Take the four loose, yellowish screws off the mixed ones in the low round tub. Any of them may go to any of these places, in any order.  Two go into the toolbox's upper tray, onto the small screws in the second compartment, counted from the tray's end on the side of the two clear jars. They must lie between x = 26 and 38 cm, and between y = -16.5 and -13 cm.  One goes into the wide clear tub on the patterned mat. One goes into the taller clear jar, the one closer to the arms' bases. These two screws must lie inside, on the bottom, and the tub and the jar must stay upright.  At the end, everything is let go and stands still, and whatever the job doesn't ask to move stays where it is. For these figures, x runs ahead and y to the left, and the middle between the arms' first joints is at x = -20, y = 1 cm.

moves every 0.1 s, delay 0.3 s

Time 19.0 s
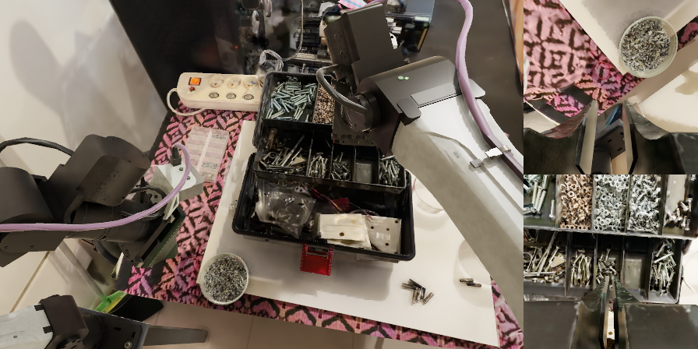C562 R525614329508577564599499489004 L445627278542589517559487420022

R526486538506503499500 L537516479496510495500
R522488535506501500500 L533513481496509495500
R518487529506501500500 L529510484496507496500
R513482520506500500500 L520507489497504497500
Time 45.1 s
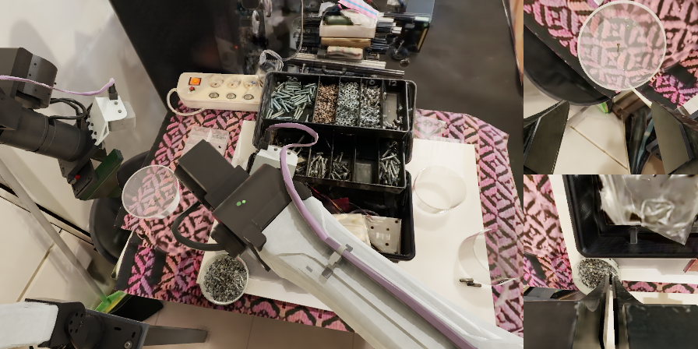C562 R481630289494591542595518476004 L410622313538590520550498413086

R535455532512496497500
R534454534513496497500
R535457534512496496500
R536460534511496495500
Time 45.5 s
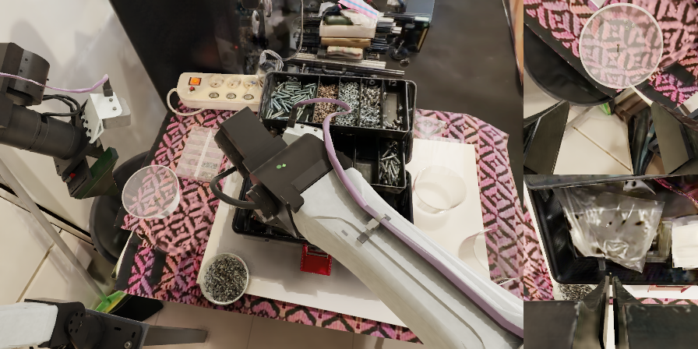C562 R493628298499590543596513477004 L410620313539590521549499413086

R535463534510496495500
R535467535510496494500
R535470534509497493500
R535470534509497493500
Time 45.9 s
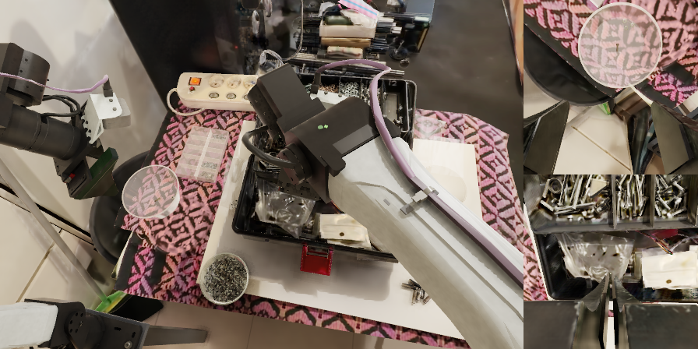C562 R503621308501587549597511479004 L410620313539590521549499413086

R535468535509497494500
R536468534510497494500
R536468534510497493500
R535468533510497493500
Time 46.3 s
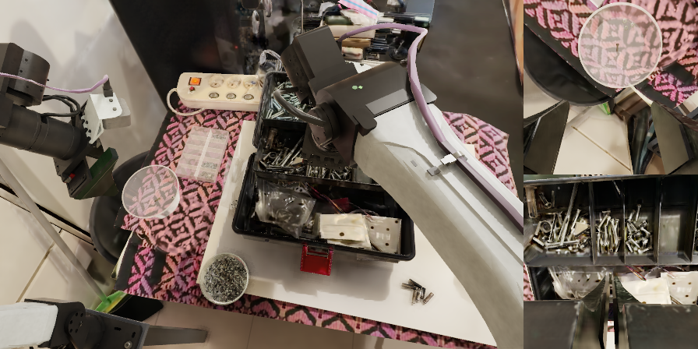C562 R513618318505585552598507480004 L410620313539590521549499413086

R534466535510498494500
R534469536510498494500
R535473536509498495500
R530481534508498496500
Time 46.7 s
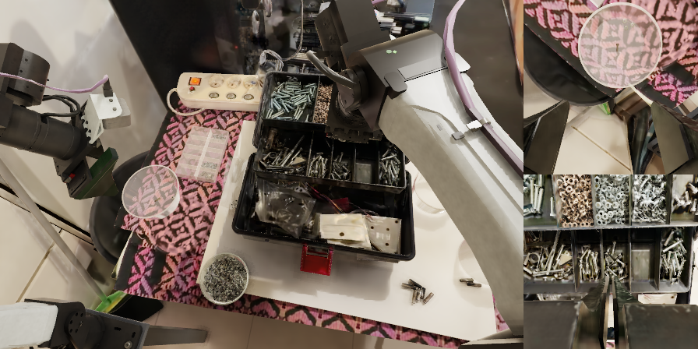C562 R523615328509583556598503481004 L410620313539590521549499413086

R524485531507498497500
R516485527507497499500
R509481520508497500500
R506479518508497501500
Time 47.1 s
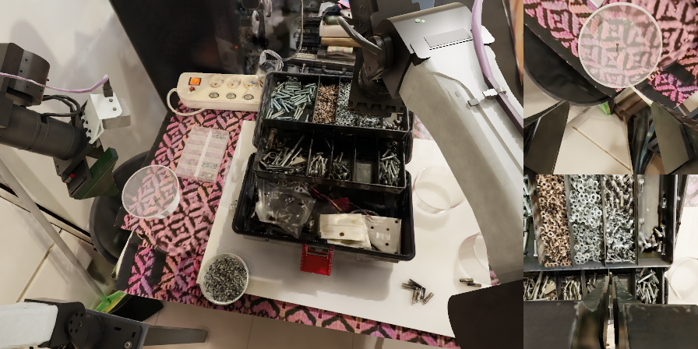C562 R533615338513581557598498480004 L410620313539590521549499413086

R504478519509497502500
R504479520509497502500
R505481518508498502500
R504480519509498502500
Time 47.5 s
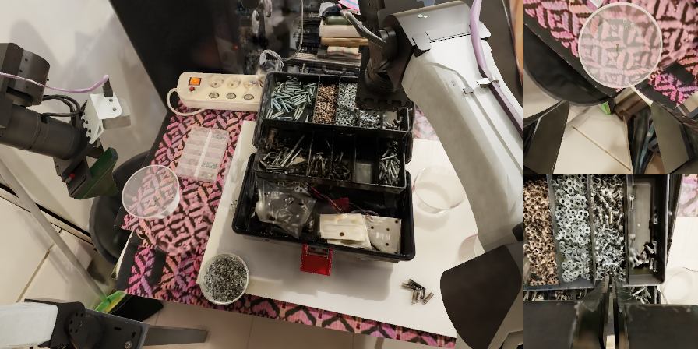C562 R535618342514581556598497480004 L410620313539590521549499413086

R503478519509498503500
R503478519509498503500
R504477519510498503500
R503477515509498502500
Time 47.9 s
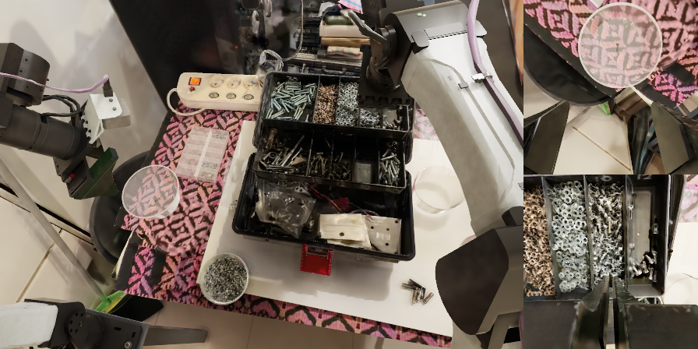C562 R536620344513582555598497481004 L410620313539590521549499413086

R502475513509498502500
R501474513510498502500
R500474513510498501500
R501474512510498501500
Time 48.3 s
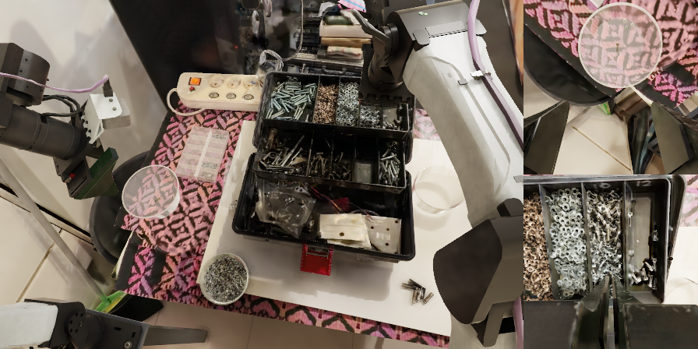C562 R537621346513583555598498480004 L410620313539590521549499413086

R501474512510498501500
R501475511509498502500
R501477509508499501500
R500482505506499501500
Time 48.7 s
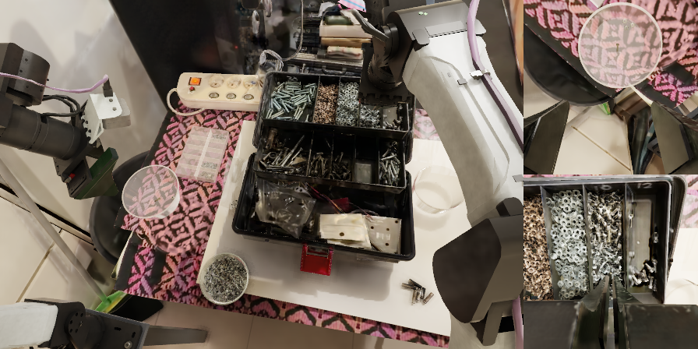C562 R537621347512582556598498481004 L410620313539590521549499413086

R499488501503500501500
R499491499
R500491498
R500494497
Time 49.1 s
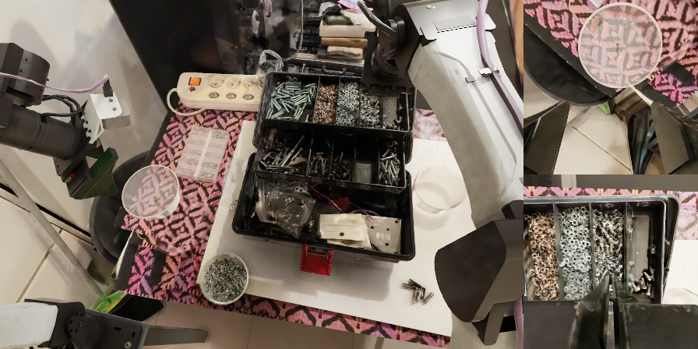C562 R537617350511579561598500482004 L410620313539590521549499413086

R500496496
R500497496
R500497496
R500498496
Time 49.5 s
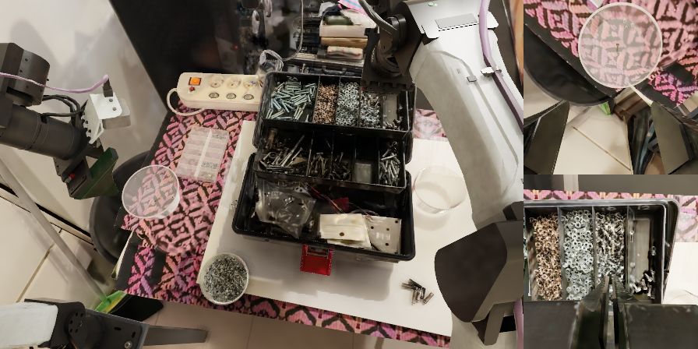C562 R537616350510578562598501482004 L410620313539590521549499413086

R500500497
R500502497
R500503497
R500503498
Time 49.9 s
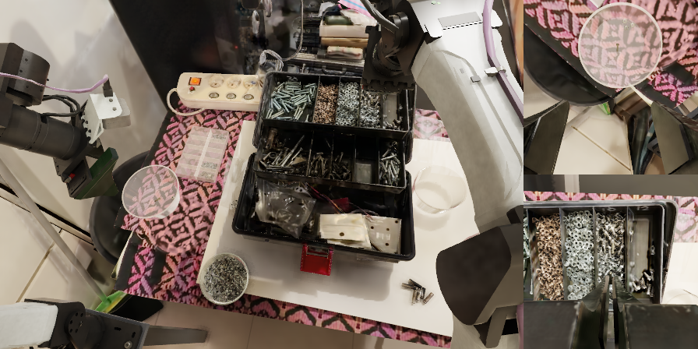C562 R537614350510577563598501482004 L410620313539590521549499413086

R500502499
R500502499
hold
hold
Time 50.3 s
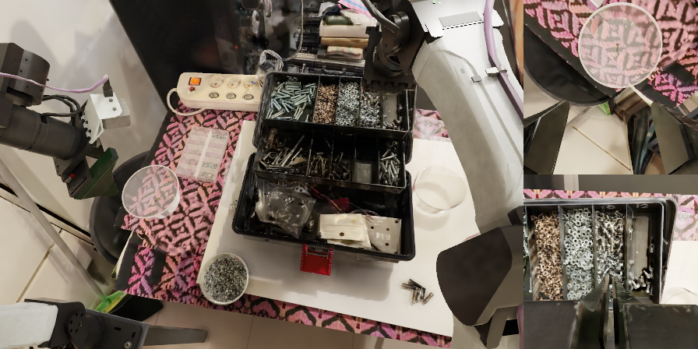C562 R537615349510578562598501482004 L410620313539590521549499413086

hold
R500509501498500500500
R499516502497500499500
R499517503497500499500
R499522503496500499500
R499526503495500499500
R499529504494500499500
R499529504494500499500
R499532504494500499500
R499535504493500499500
R499537504492500499500
R499539505492500499500
R499539505492500499500
R499535504493500499500
R499531503494500499500
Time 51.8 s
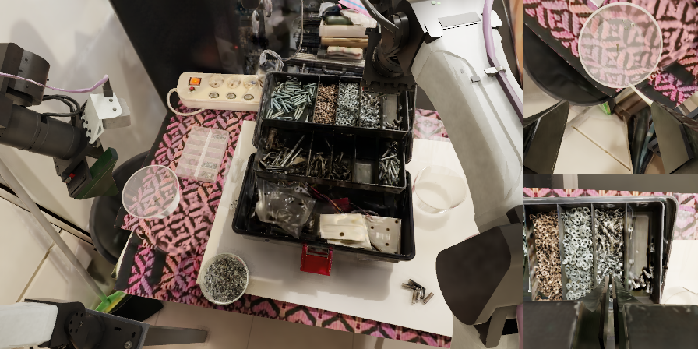C562 R537616349510579561598501482004 L410620313539590521549499413086

R499529503494500499500
R499529503494500499500
R499529503494500499500
R499529503494500499500
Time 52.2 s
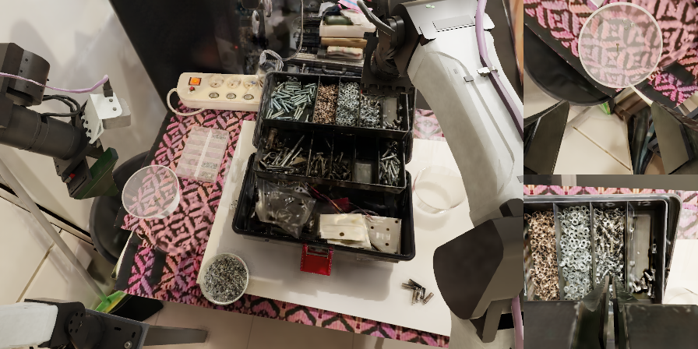C562 R537618349511579560598500482004 L410620313539590521549499413086

R499526503495500499500
R499517502497500499500
R499506501
hold
hold
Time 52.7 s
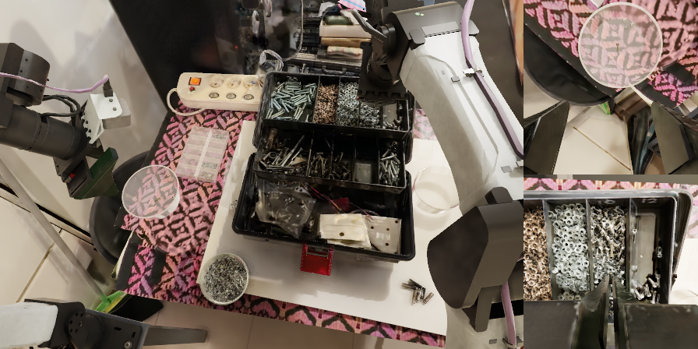C562 R537625350511582555598499482004 L410620313539590521549499413086

R501500501501500500514
R501499501501500500506
R501498502
R500495502
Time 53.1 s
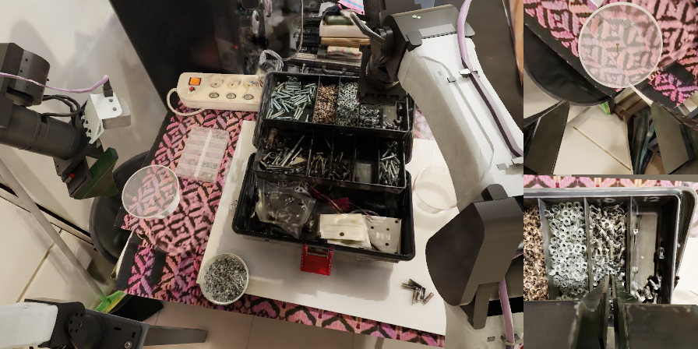C562 R537626350511583555598498482007 L410620313539590521549499413086

R500496502
R500496501
R500497500
R500497500
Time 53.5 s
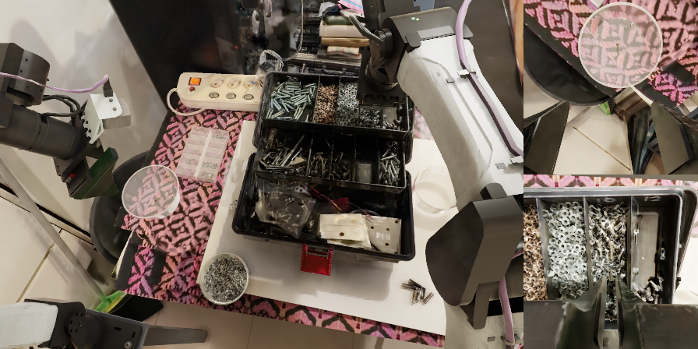C562 R537626350511583555598498482010 L410620313539590521549499413086

R500497500
R500497499
R500497499
R500497499
R500497499
R500497499
R500497500
R500497499
R500498500
R500498500
R500497500
R500498499
R501497500
R500498500
R500498500
R500498499
R500498500
R500498500
R500498500
R500498500
R500498500
R500498500
R500498500
R500498500
R500491499502500500500
R500485498503500500500
R500471495506500501500
R500460492508500501500
R497461481506501500500
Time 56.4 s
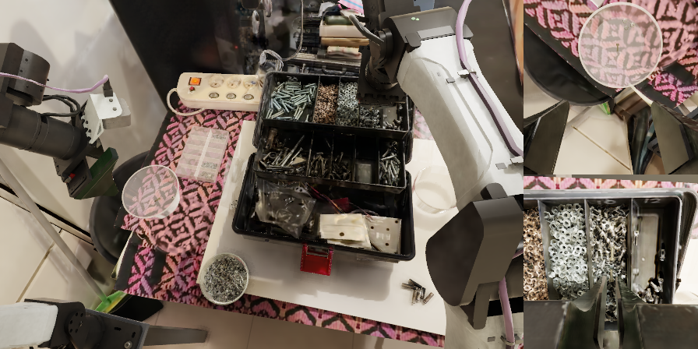C562 R537625350511582556598499482010 L410620313539590521549499413086

R493470471503502499500
R486489461498501498500
R481505457494500498500
R476516460492496497506
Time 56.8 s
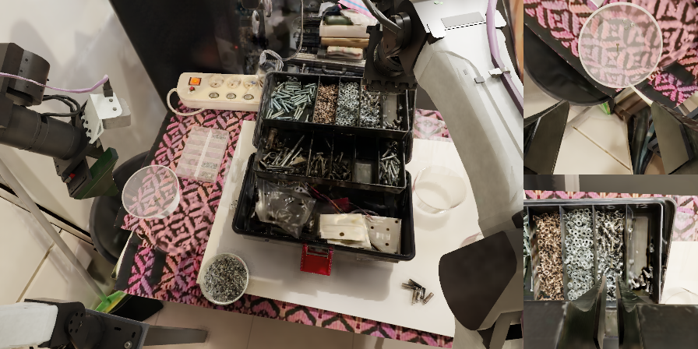C562 R537610347510575565598502483010 L410620313539590521549499413086

R474519464493493497506
R472521468494489498505
R469519471495486498500
R466516476497483499500
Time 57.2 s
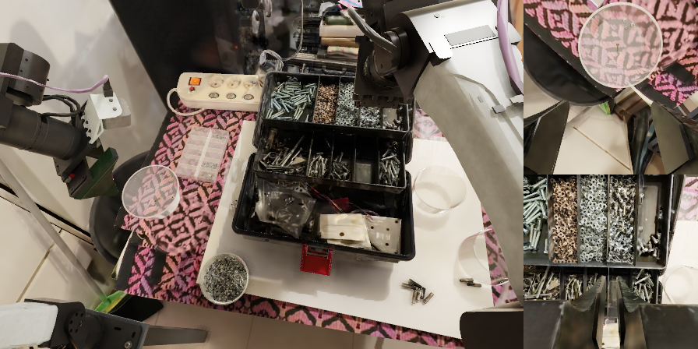C562 R528609334507578562599500489015 L410620313539590521549499413086

R462515478498481500500
R461516478498480501500
R460516477498479501500
R460516478499479501500
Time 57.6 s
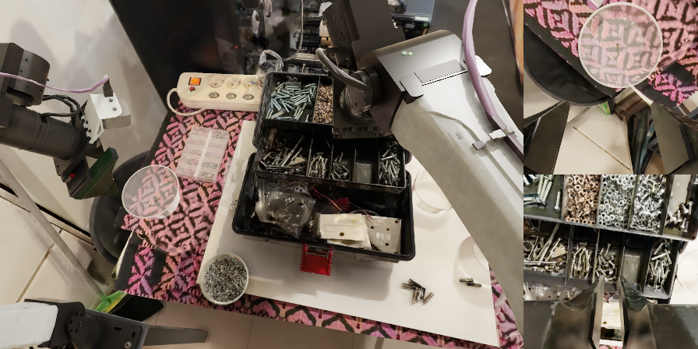C562 R519613324501581558600497503015 L410620313539590521549499413086

R460516477499479500500
R459516477499479500500
R459516476498479500500
R460516476498479500500
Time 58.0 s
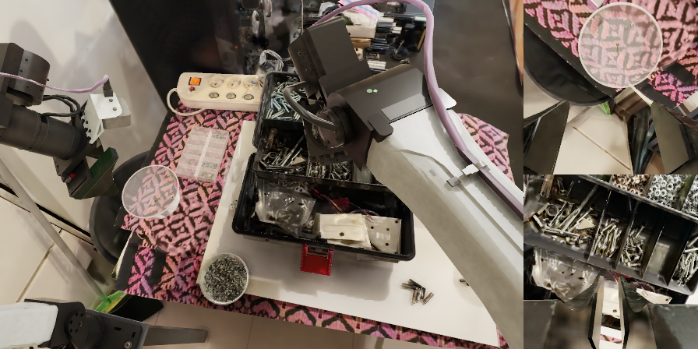C562 R507616316490583555597497523015 L410620313539590521549499413086

R461517475498479500500
R462517474498479500500
R462517474498479500500
R461516474498480500500
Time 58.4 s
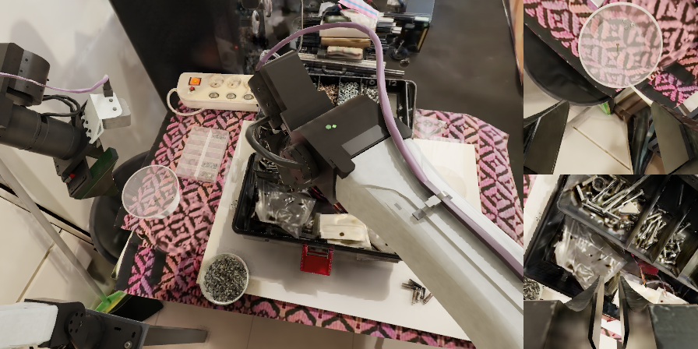C562 R495619308480584551591496542015 L410620313539590521549499413086

R461517473497480500500
R461520473497479499500
R462524473497479498500
R463531474496479498500
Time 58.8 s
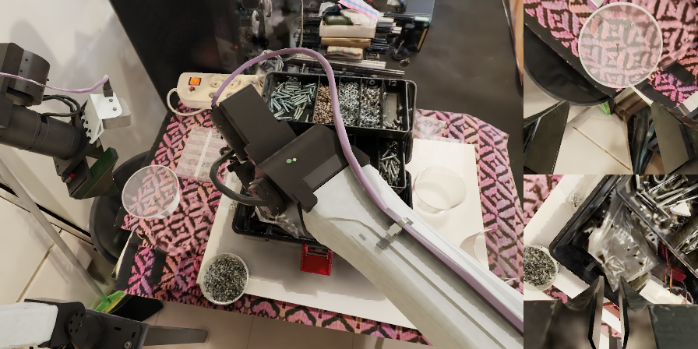C562 R483621299471585545581496559015 L410620313539590521549499413086

R464537474495479497500
R465544476495479496500
R465549476495479495500
R475544483495484495500
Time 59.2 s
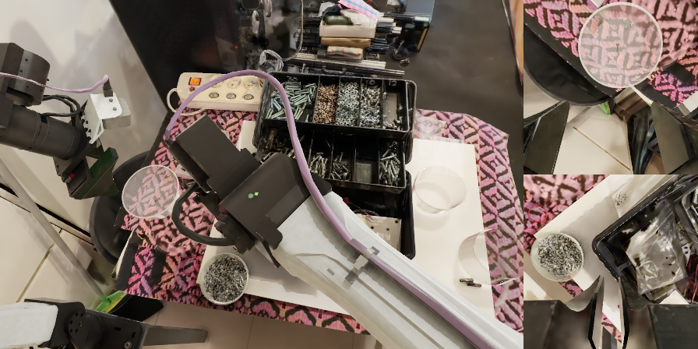C562 R472622291462584538567496574015 L410620313539590521549499413086

R477542485495486496500
R480540488496487496500
R480542487496487496500
R484539487495489496500
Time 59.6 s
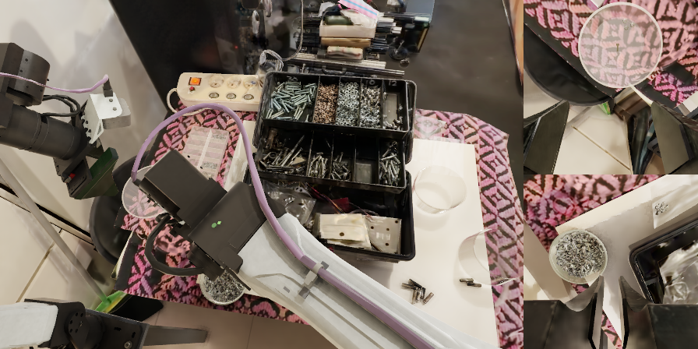C562 R463629285459586530554496584015 L410620313539590521549499413086

R489540489494492495500
R493538493494495495500
R495539493494495494500
R495538492494495495500
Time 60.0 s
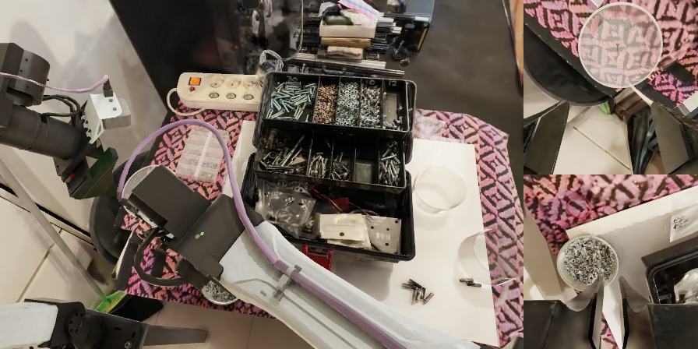C562 R459633282457586526546496589015 L410620313539590521549499413086

R495536492494495495500
R496536492494496495500
R496537492494496495500
R496536492494496495500
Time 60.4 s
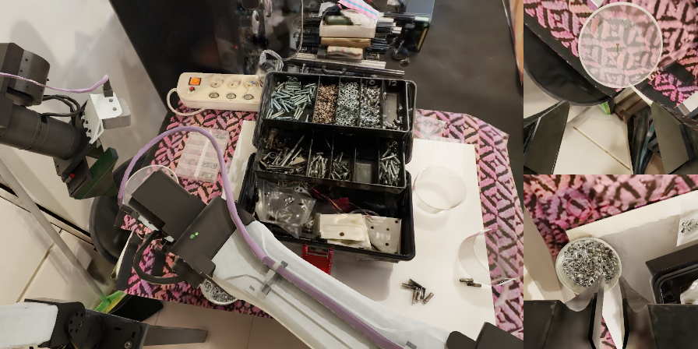C562 R458637282459588524544496590015 L410620313539590521549499413086

R497533492494496495500
R498530492495497496500
R498528493495497496500
R498527493495497497500
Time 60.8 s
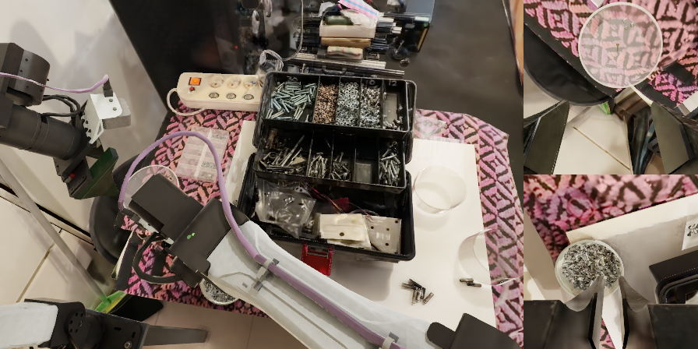C562 R458639282460589523543496590015 L410620313539590521549499413086

R499527493495497496500
R499527493495497496500
R500524493496498496500
R501516494497499498500
